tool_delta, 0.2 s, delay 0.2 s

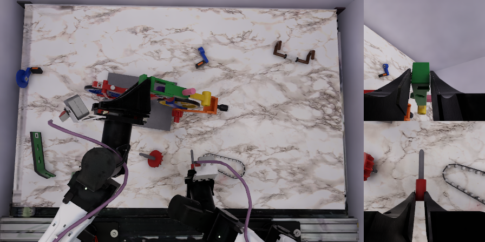R 46 776 -94, -12 70 70, 99 9 8, 14. L -87 534 125, 12 1 99, 52 -85 -6, 24. Camera 853, 1 100 8, 100 -1 0

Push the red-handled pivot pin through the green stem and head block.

R562463485524514537486 L500500500500500500476
